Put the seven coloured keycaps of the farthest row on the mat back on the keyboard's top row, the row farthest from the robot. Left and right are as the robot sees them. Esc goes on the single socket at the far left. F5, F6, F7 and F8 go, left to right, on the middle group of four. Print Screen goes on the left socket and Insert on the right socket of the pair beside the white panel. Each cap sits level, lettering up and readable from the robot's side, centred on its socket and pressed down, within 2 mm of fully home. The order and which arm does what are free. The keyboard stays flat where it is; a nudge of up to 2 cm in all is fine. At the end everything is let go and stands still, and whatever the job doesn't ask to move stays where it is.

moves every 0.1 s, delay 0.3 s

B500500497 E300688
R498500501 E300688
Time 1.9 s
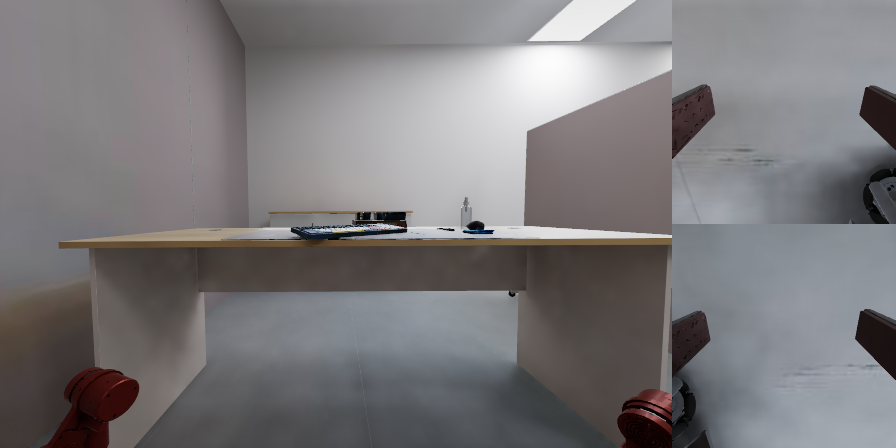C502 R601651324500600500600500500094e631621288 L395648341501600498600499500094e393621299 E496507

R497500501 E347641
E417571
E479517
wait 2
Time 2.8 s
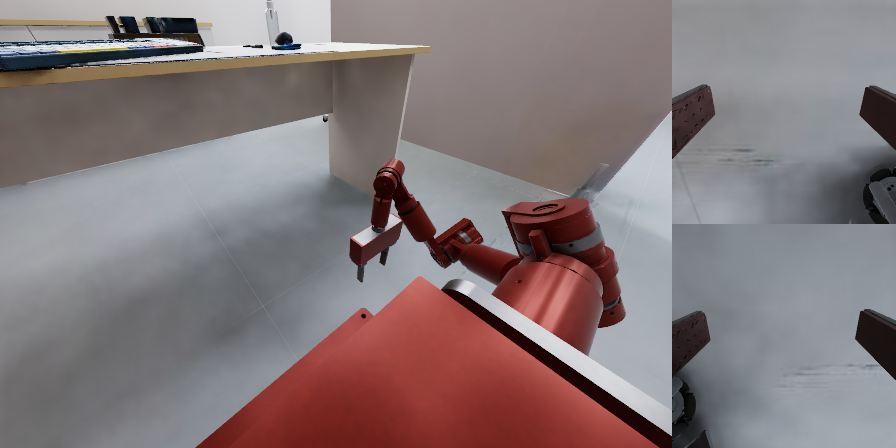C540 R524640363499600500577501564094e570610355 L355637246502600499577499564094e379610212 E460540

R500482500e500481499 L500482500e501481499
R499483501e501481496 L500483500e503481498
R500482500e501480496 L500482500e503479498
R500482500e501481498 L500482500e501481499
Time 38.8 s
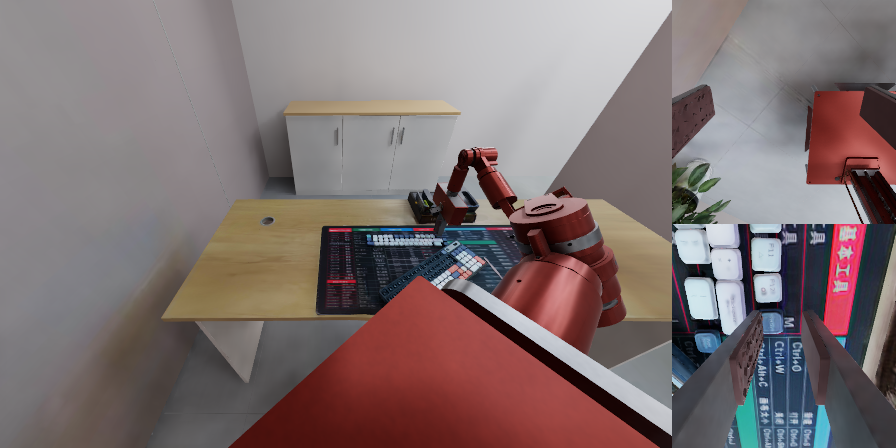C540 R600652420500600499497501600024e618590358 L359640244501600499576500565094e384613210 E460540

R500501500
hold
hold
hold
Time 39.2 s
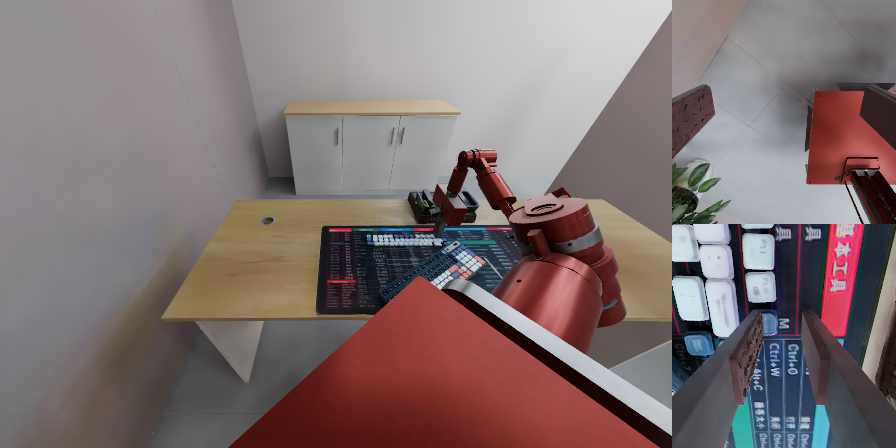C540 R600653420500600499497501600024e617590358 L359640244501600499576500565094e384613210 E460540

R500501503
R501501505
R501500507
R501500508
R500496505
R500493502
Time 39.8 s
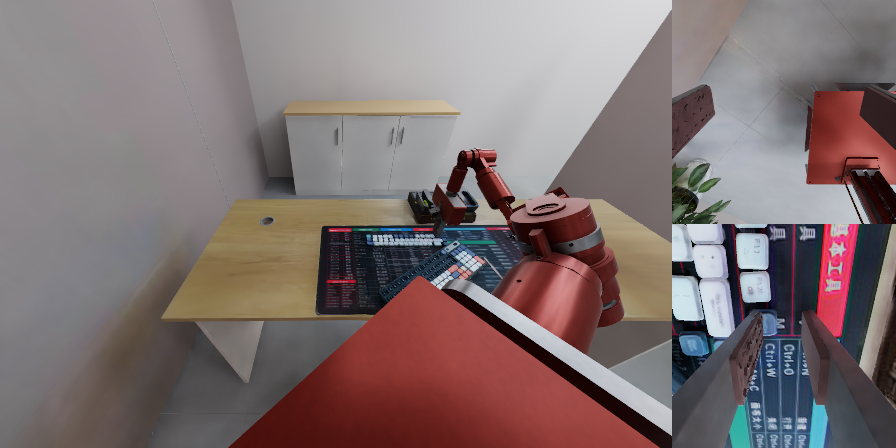C540 R600653422500600499497501600024e616590359 L359640244501600499576500565094e384613210 E460540

R500495494
R500498488
R501501491
R501503495
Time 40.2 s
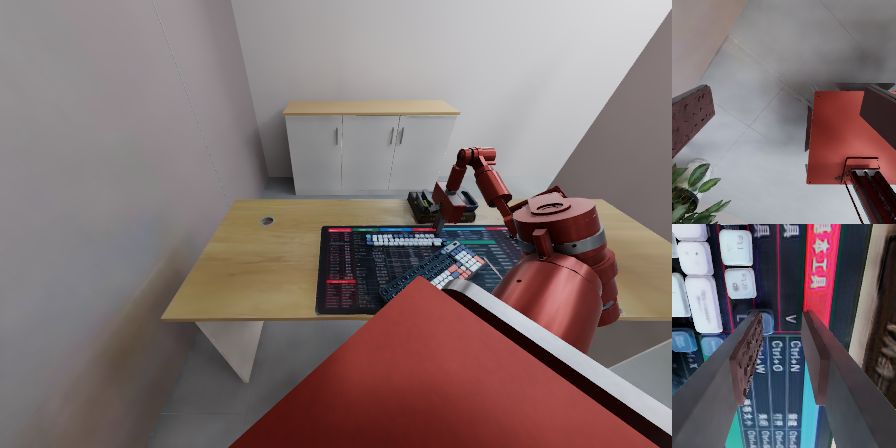C540 R599652423500600500497500600024e615590360 L359640244501600499576500565094e384613210 E460540

R500505498
R500507499
R500505500
R500502500
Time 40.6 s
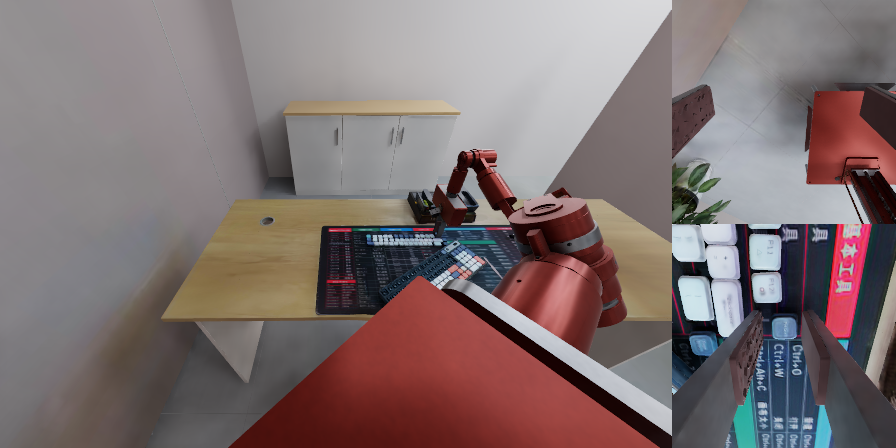C540 R600653419500600499497501600024e618590358 L359640244501600499576500565094e384613210 E460540

R500500500501500500477
R500500500501500500477
R500500500500500500486
R500499500500501500486
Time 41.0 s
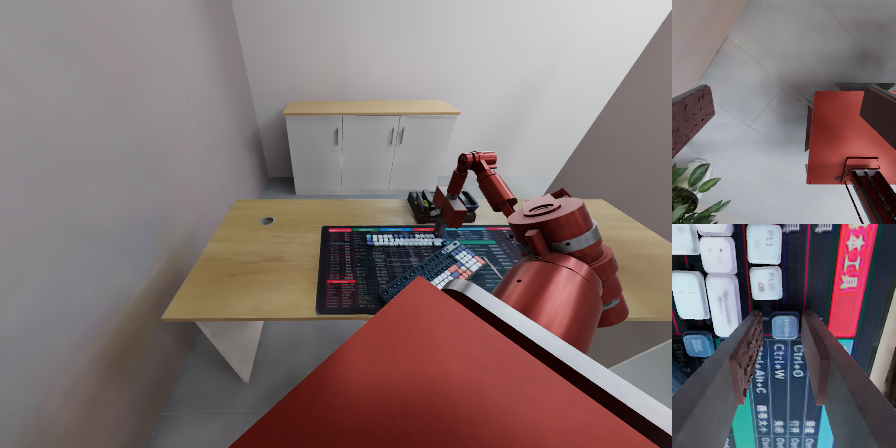C540 R600655419500600499497501600020e618591357 L359640244501600499576500565094e384613210 E460540

R500499500500501500486
hold
hold
hold
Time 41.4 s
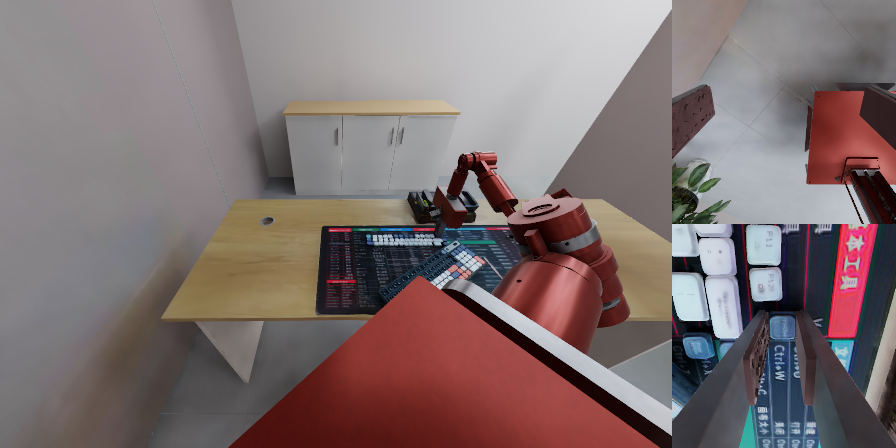C540 R600655419500600500498500600015e619591357 L359640244501600499576500565094e384613210 E460540

hold
R501494500
R501489500
R499481494501496500490
R497474488501493500490
R494475477502487500490
R491478467503482500490
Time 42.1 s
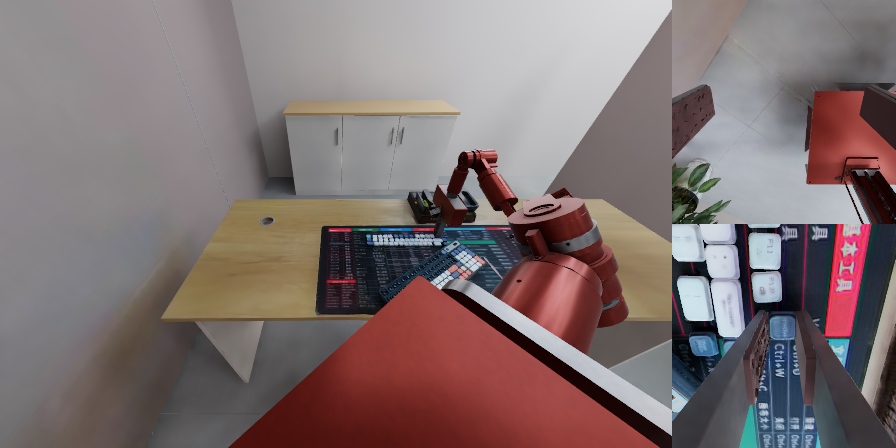C540 R599652419500600500496500600015e620590357 L359640244501600499576500565094e384613210 E460540

R491488459503479501490
R490497455504477501490
R491501457503478501490
R493501460502480501490
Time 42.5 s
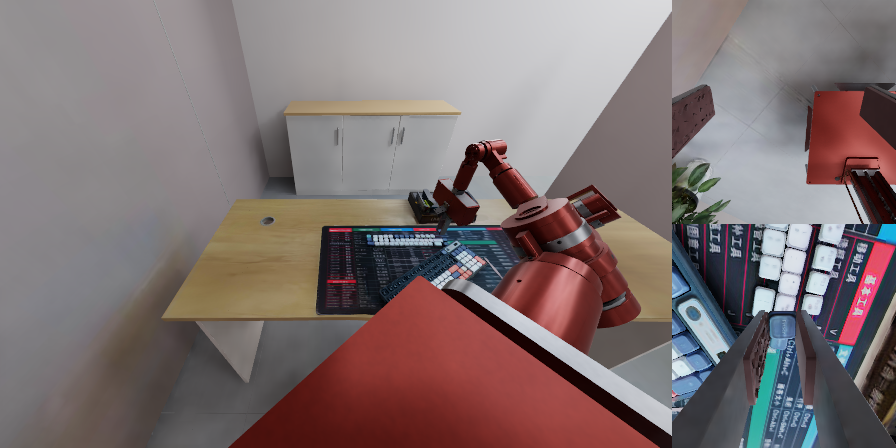C540 R596642408498600504474496596015e629582350 L359640244501600499576500565094e384613210 E460540

R496503471502486500490
R500504481501492499490
R500506492500496500490
R500506499
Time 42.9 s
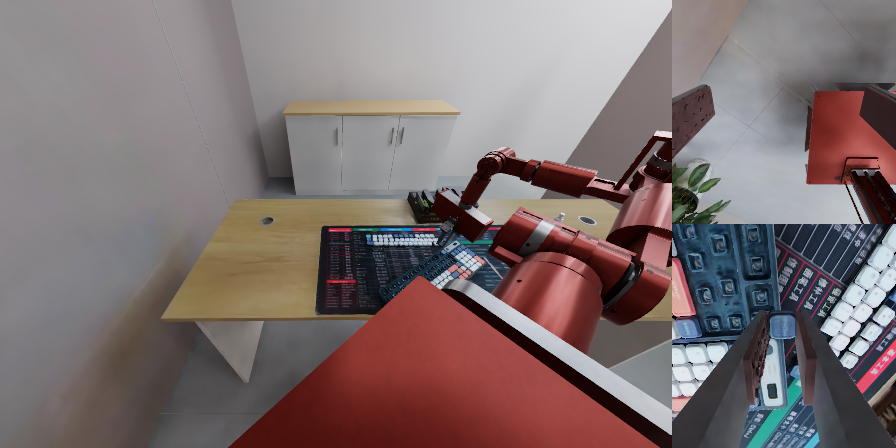C540 R592642391494599508446490583016e644553340 L359640244501600499576500565094e384613210 E460540

R500504500
hold
hold
hold
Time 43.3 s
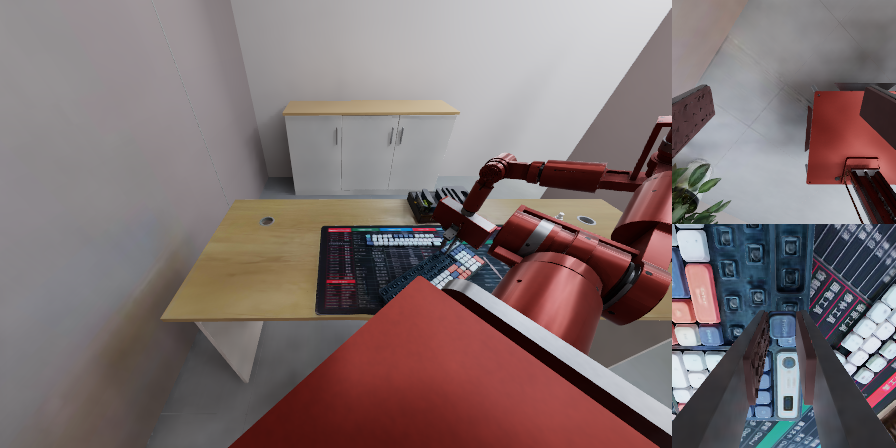C540 R592644387494599508441490580016e644546339 L359640244501600499576500565094e384613210 E460540

R499501501
R498503502
R498504502
R499505501
R499505500
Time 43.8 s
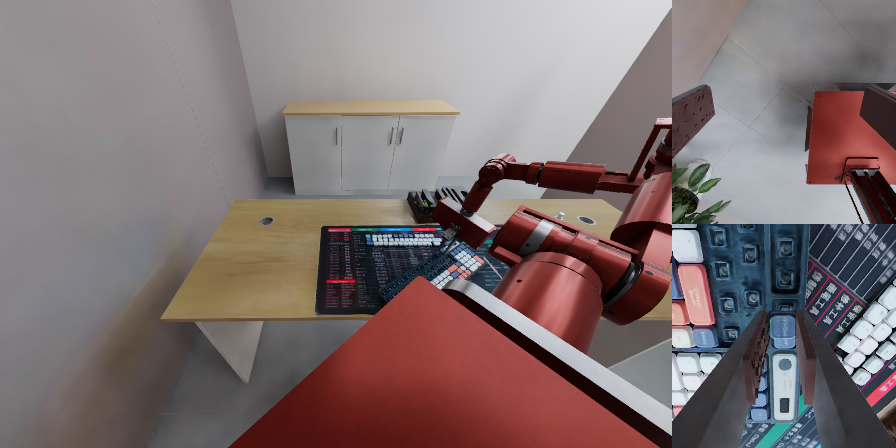C540 R591644388493599509441489580016e644547339 L359640244501600499576500565094e384613210 E460540

R499505500
R500504500
R500503500
hold
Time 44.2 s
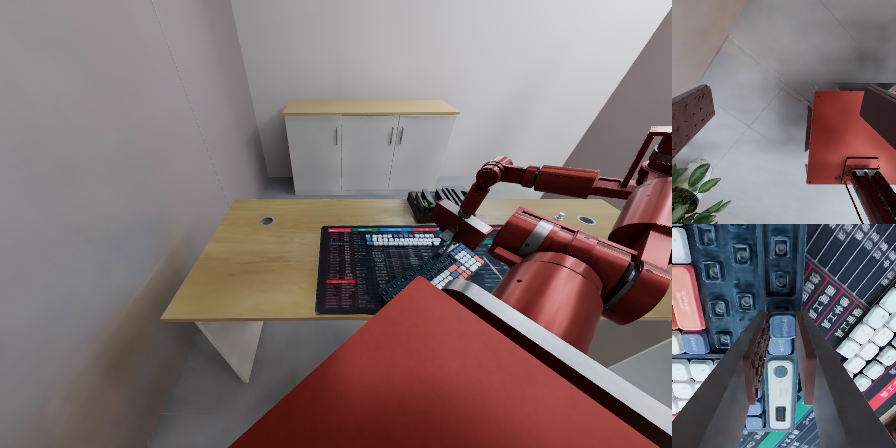C540 R590647388493599509441489580016e644551339 L359640244501600499576500565094e384613210 E460540

R500502500
hold
hold
hold
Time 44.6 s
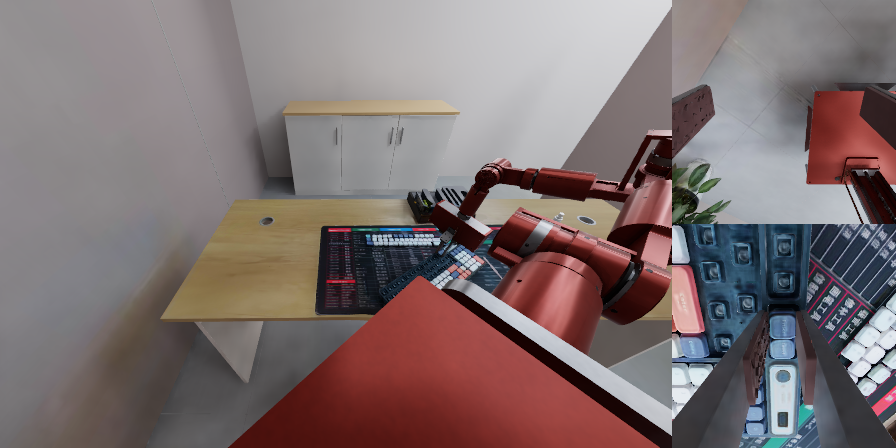C540 R591648388494599508441490580016e644553339 L359640244501600499576500565094e384613210 E460540

hold
R500499501500500500514
R500499500500500500507
hold
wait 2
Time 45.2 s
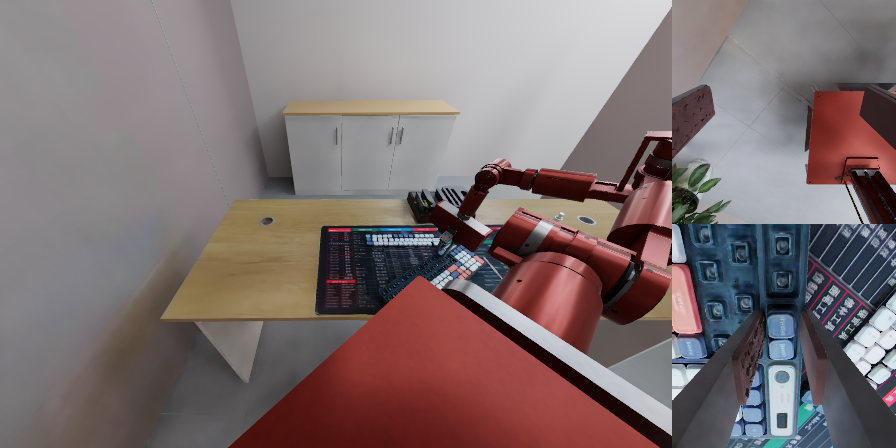C540 R590648388493599508441489580024e644553339 L359640244501600499576500565094e384613210 E460540

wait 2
R500494500
R501488499
R497490505
R492494512
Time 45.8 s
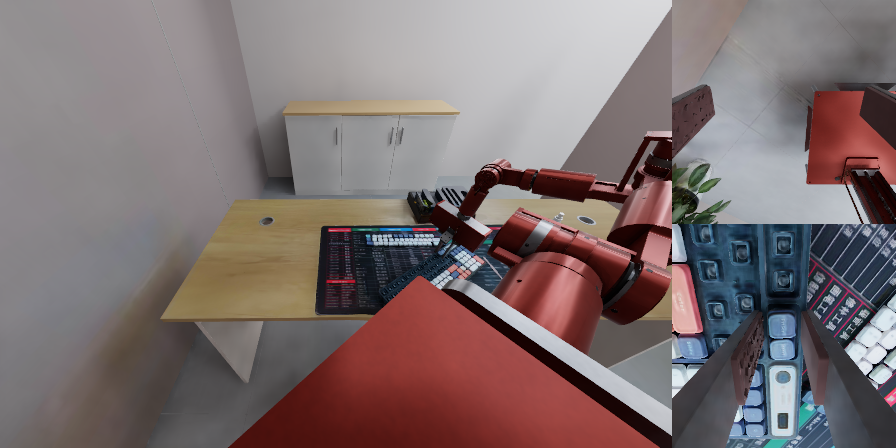C540 R591648388494599508441490580023e644554340 L359640244501600499576500565094e384613210 E460540

R494499507
R497503500
R499505500
R499506501
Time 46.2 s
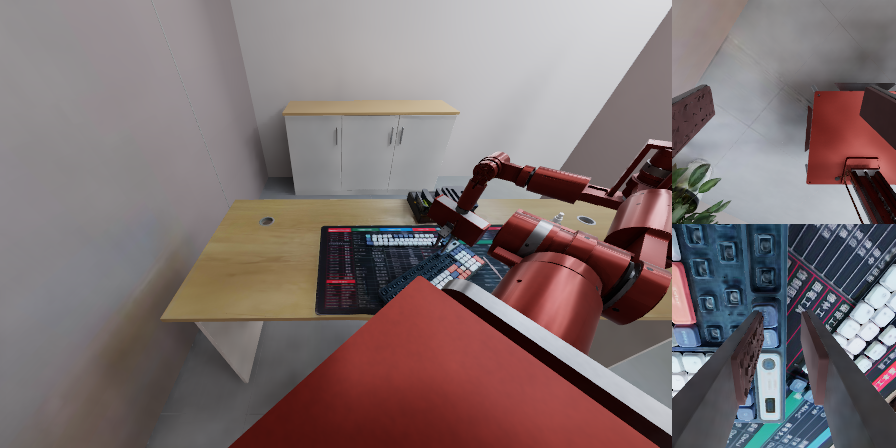C540 R589645390494599508441490580023e644559340 L359640244501600499576500565094e384613210 E460540

R499506500
R500505500
R500504501
R500504500
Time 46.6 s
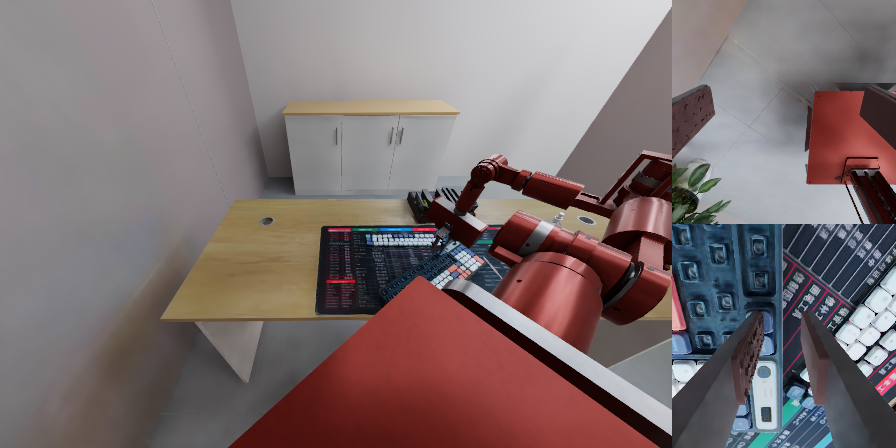C540 R588646391494599509441489580023e643564340 L359640244501600499576500565094e384613210 E460540

hold
hold
hold
hold
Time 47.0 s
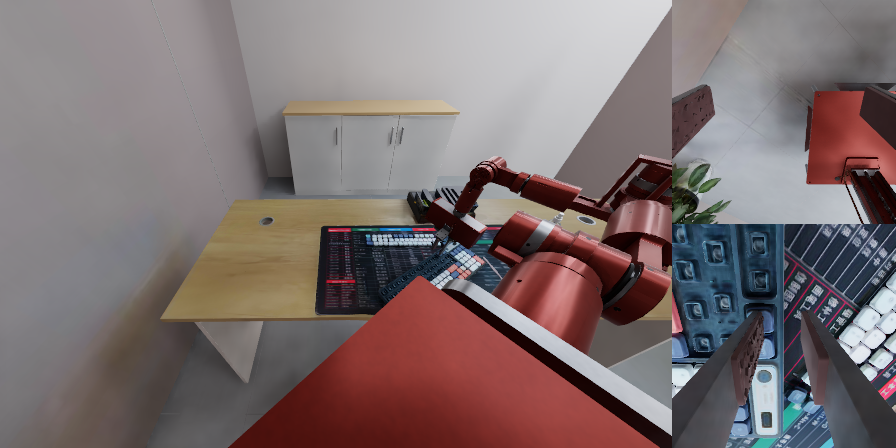C540 R589648391494599508441490580023e643565340 L359640244501600499576500565094e384613210 E460540

R500498500501500500504
R500495501
R498492505499504499500e493526504
R494489510499507499500e484546509
R485488521499513500500
R482489529498518499500
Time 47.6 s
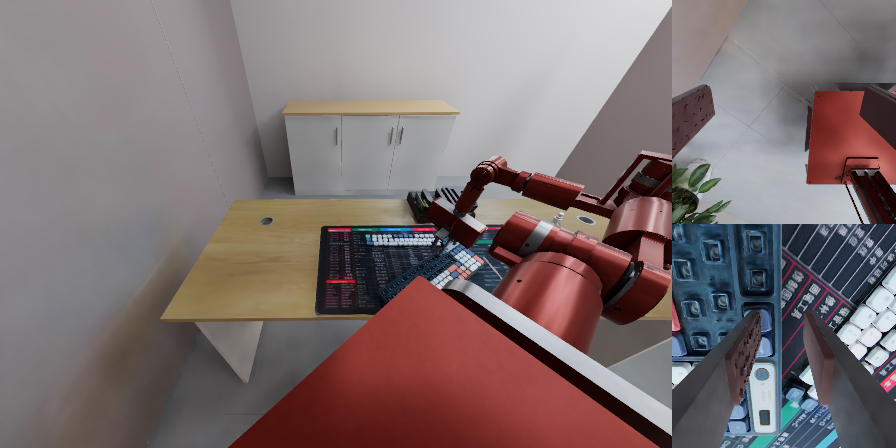C540 R589647392494599509442489581026e642566341 L359640244501600499576500565094e384613210 E460540

R477493536497521499500
R474497539496523500500
R476503535497522500500
R478508533498520500500
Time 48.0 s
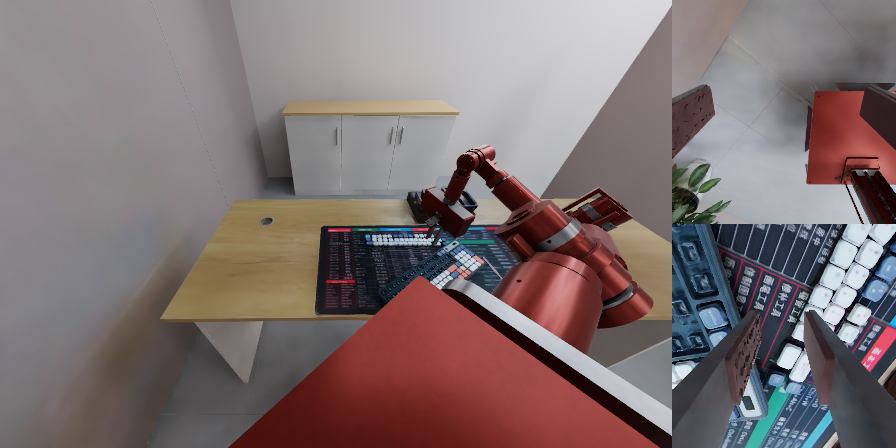C540 R584643401498600507462493592026e628587350 L359640244501600499576500565094e384613210 E460540

R486513523498514500500
R490516514498508500500
R495514507499504500500
R498509502
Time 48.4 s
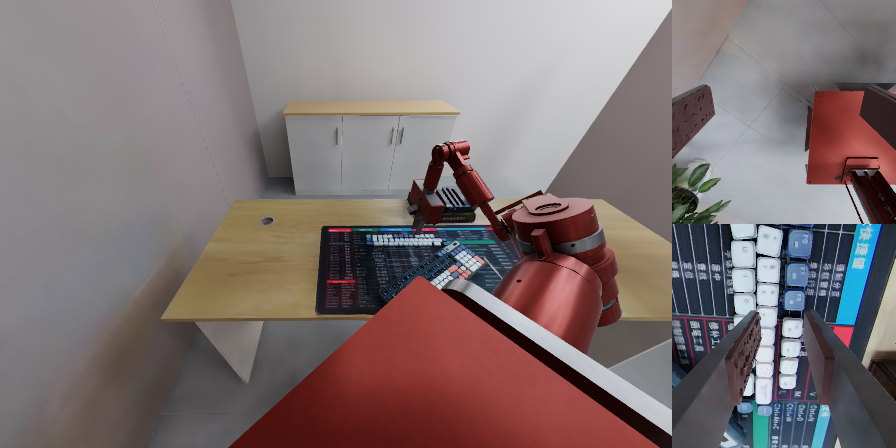C540 R575646415500600502492498600026e608594362 L359640243501600499576500565094e384613210 E460540

R500504500
hold
hold
hold
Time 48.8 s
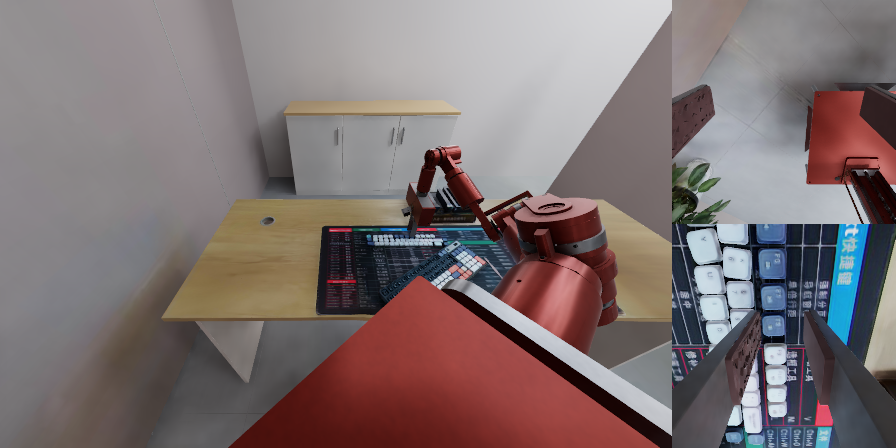C540 R573651418500600500498500600026e604596363 L359640244501600499576500565094e384613210 E460540

hold
R501502503
R503503507
R503504505
R501504503
R500504501
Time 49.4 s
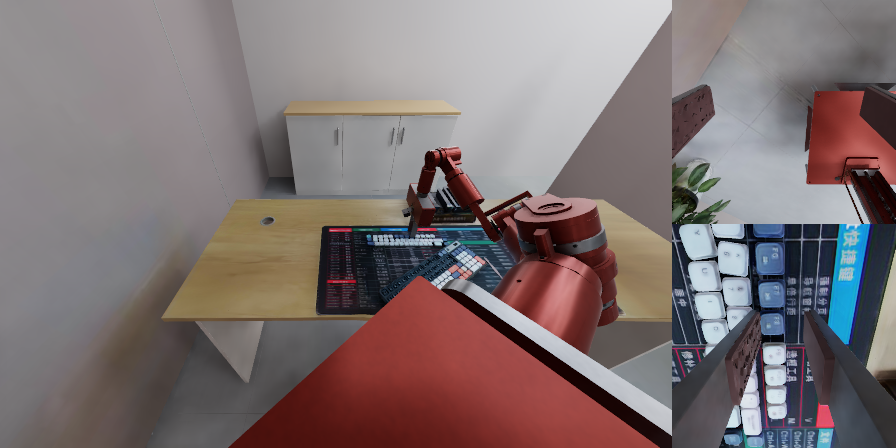C540 R574652419500600500498500600026e604596363 L359640244501600499576500565094e384613210 E460540

R500503500
hold
hold
hold
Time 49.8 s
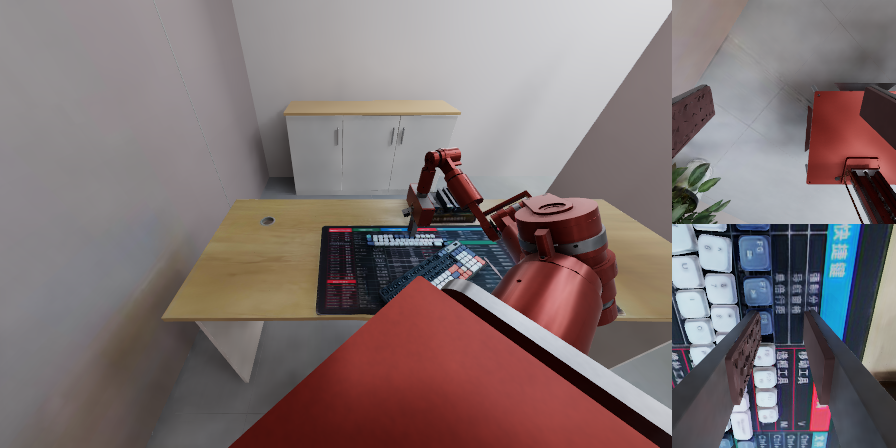C540 R574653420500600501499499600026e603596363 L359640244501600499576500565094e384613210 E460540

hold
R500500504
R501501507
R501500508
R501500509
R500497505
R500494502
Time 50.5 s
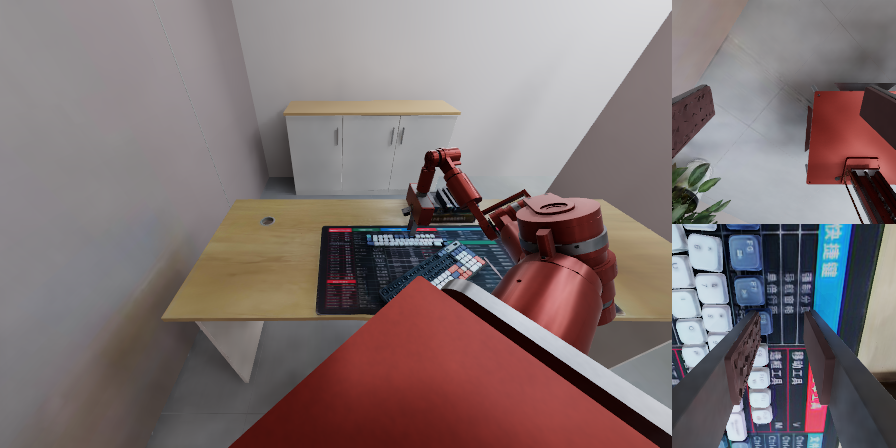C540 R574653422500600500498500600027e602595364 L359640244501600499576500565094e384613210 E460540

R500495494
R500497488
R501502490
R501504495
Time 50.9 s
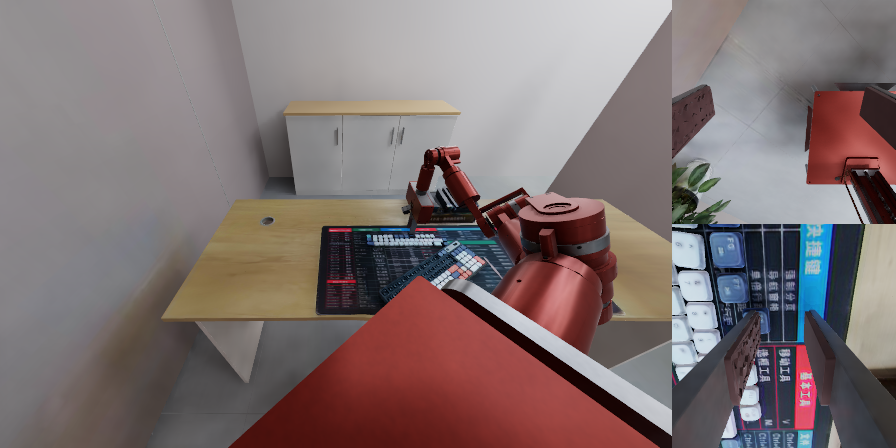C540 R574652424500600501498499600027e601595365 L359640244501600499576500565094e384613210 E460540

R501505498
R500506500
R500505500
R500503500
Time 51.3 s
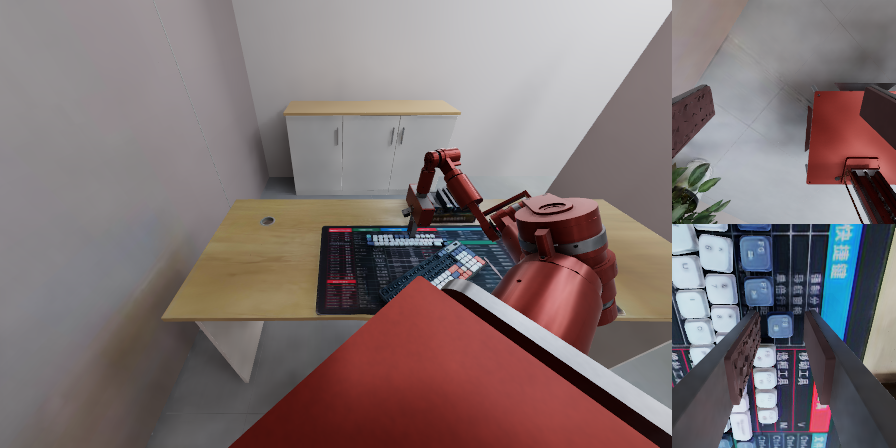C540 R574653420500600500498500600027e603596363 L359640244501600499576500565094e384613210 E460540

R500501500500500500473
R500500500500500500473
R500500500500500500486
R500500500500500500486
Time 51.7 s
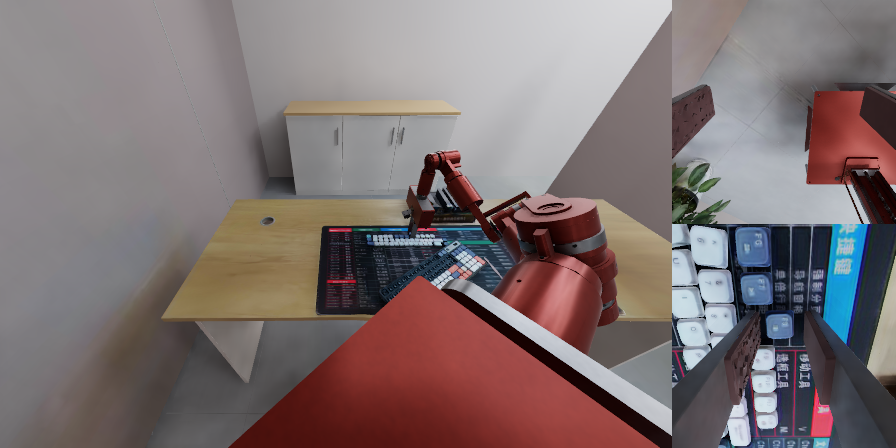C540 R574655420501600501498499600021e604596363 L359640244501600499576500565094e384613210 E460540

R500500500500500500486
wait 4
R501494500
R501489500
R500480494501497501490
R499473487501495501490
R498474475501491500490
R497477464502487500490
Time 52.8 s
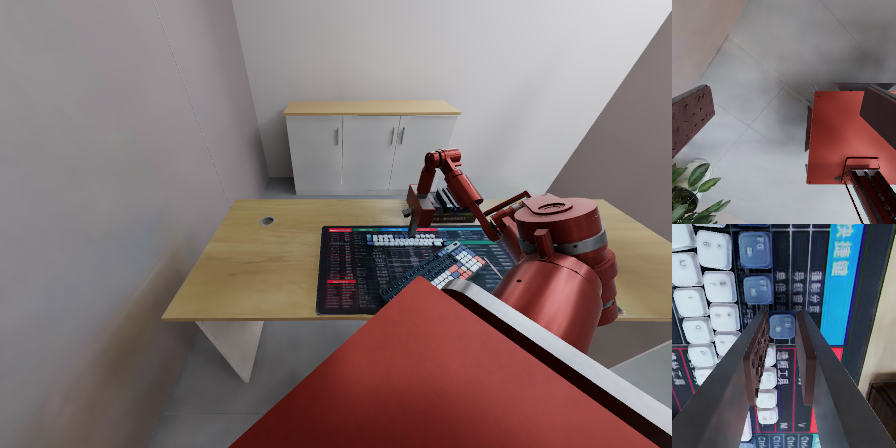C540 R574652420500600501497499600015e604596363 L359640244501600499576500565094e384613210 E460540

R496488454503483500490
R496498448503481500490
R497501445503480501490
R497500446503480501490
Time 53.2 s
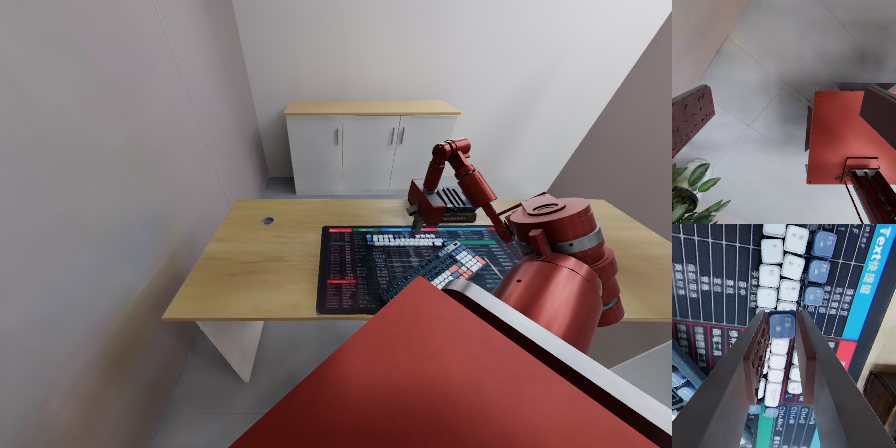C540 R572642407498600504480496598015e612594359 L359640244501600499576500565094e384613210 E460540

R497500452502483501490
R497501458502485501490
R498503471501490500490
R500506482500494500490
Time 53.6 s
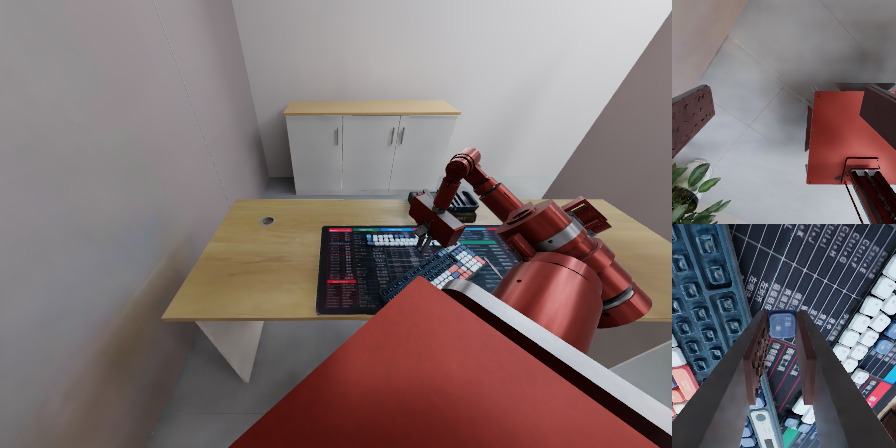C540 R571641384495600507453491588015e627592348 L359640244501600499576500565094e384613210 E460540

R500506492501497500490
R501507497
R500504499
hold
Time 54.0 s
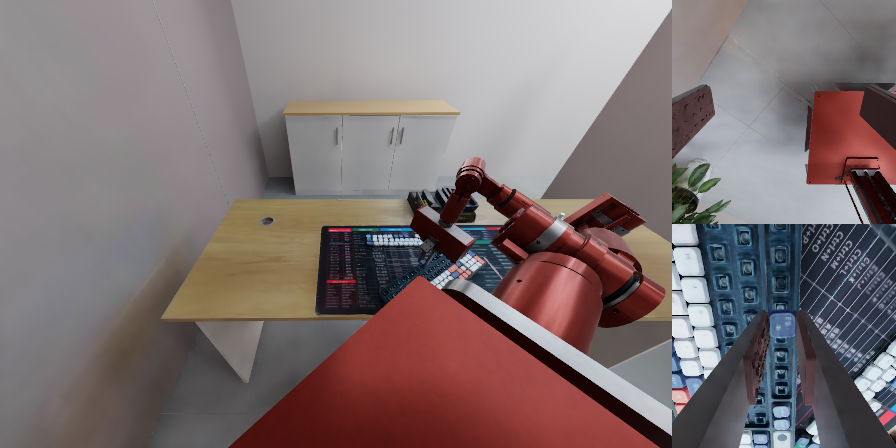C540 R570643373493599508441489580015e634587343 L359640244501600499576500565094e384613210 E460540

hold
hold
R500502501
R499504501
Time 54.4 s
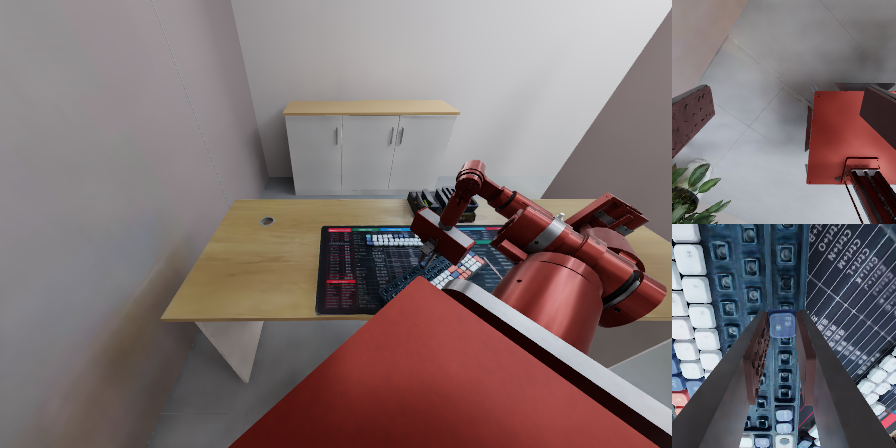C540 R570644373494599509441489580015e635587342 L359640244501600499576500565094e384613210 E460540

R499504500
R500504501
R500504501
R500504500
R500504500
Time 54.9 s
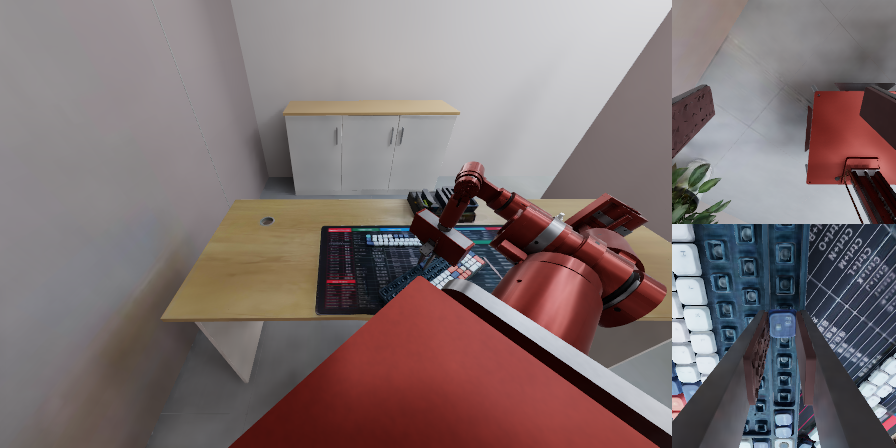C540 R570645373494599509441489580015e634587342 L359640244501600499576500565094e384613210 E460540

R500503500
R500502500
R500502500
hold
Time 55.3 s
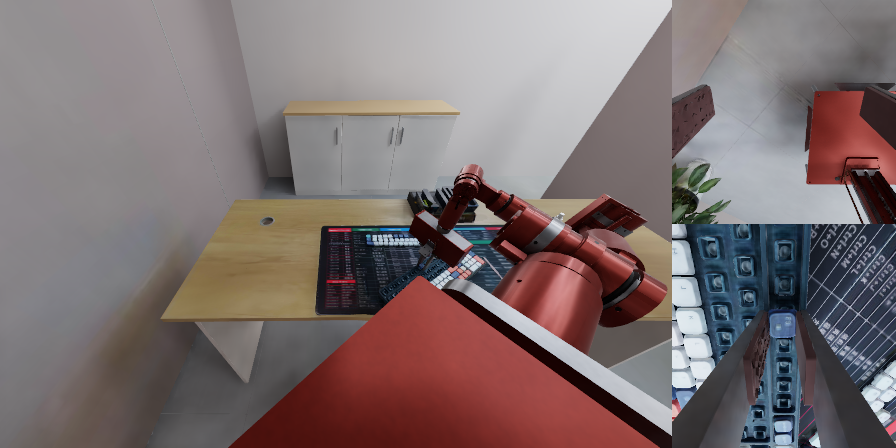C540 R570647373494599509441489580015e635587342 L359640244501600499576500565094e384613210 E460540

hold
hold
hold
R500499500500500500514
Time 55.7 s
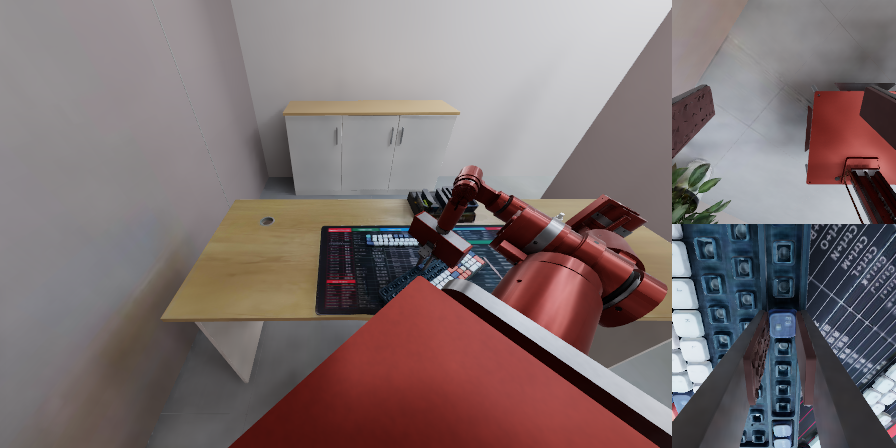C540 R570648373494599509441489580015e635588341 L359640244501600499576500565094e384613210 E460540

R500499500500500500508
hold
hold
hold
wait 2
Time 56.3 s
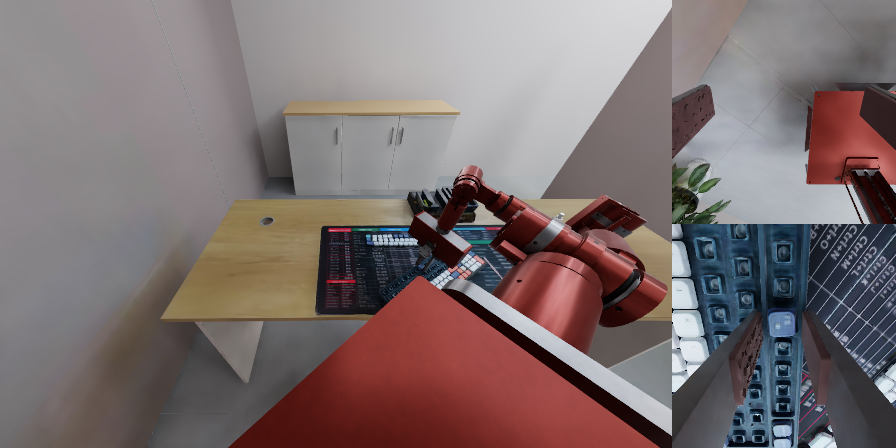C540 R570648373494599509441489580024e635588341 L359640244501600499576500565094e384613210 E460540

R500495499
R501489499
R497490506
R492494512
R494499507
R497501502
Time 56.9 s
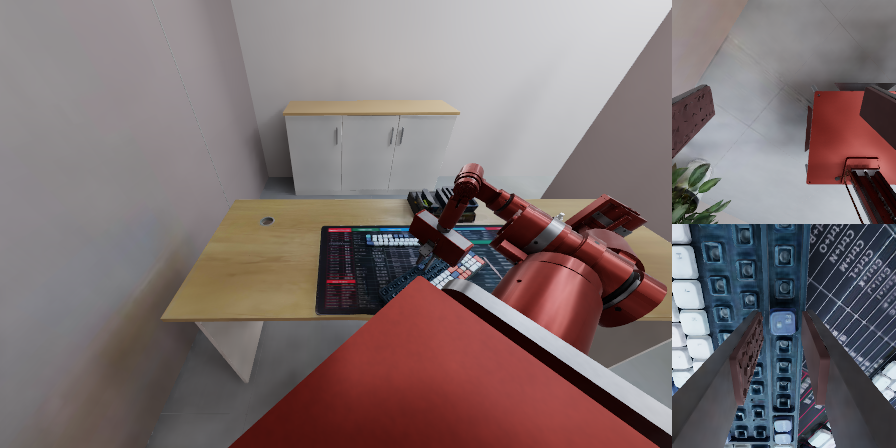C540 R570646373494599509441489580024e634588342 L359640244501600499576500565094e384613210 E460540

R499504501
R499506501
R500505500
R500504500
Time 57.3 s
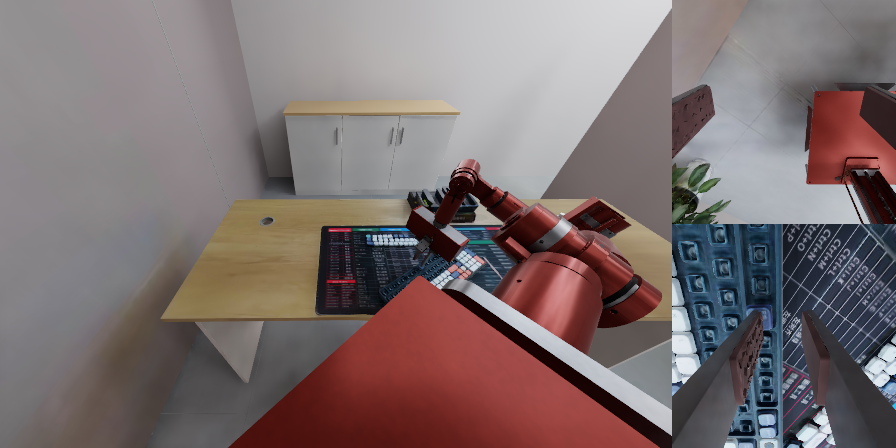C540 R568645376494599510441489580024e631590344 L359640244501600499576500565094e384613210 E460540

R500504500
R500504500
R500502500
hold
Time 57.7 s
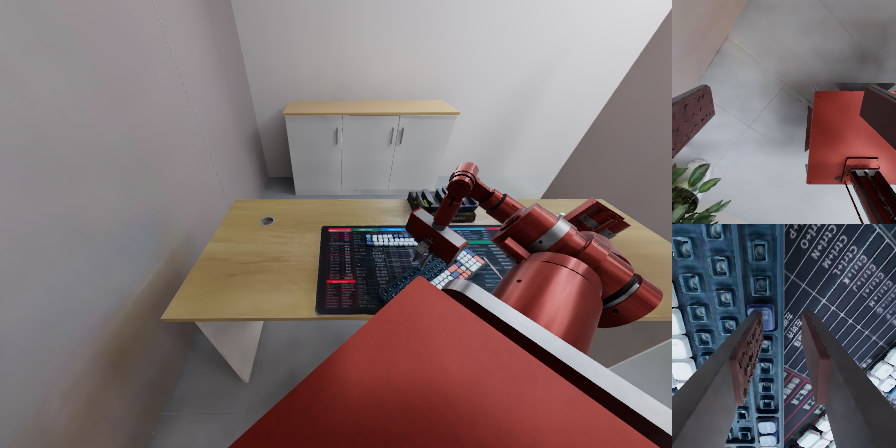C540 R568647376494599509441489580024e631591344 L359640244501600499576500565094e384613210 E460540

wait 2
R500498500
R500496500499500501500
R500492508499503500500
R501489516499506499500
R500489532498513499500
